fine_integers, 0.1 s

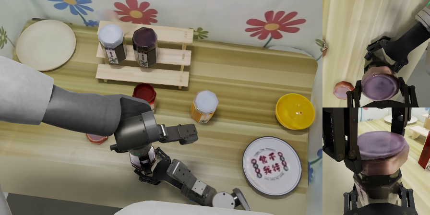R 251 109 45, 39 89 -24, 92 -40 0, 71. L 255 108 133, 0 -1 -100, -92 -38 0, 71. Camera 125 44 892, 34 4 -94, 12 -99 0
25131,10899,4487,-17117,-11215,-13432,7052,25523,10779,13303,26075,-17436,125,7086

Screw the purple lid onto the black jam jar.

25130,10896,4487,-17117,-11216,-13431,5796,25521,10800,12815,26089,-17455,68,5804
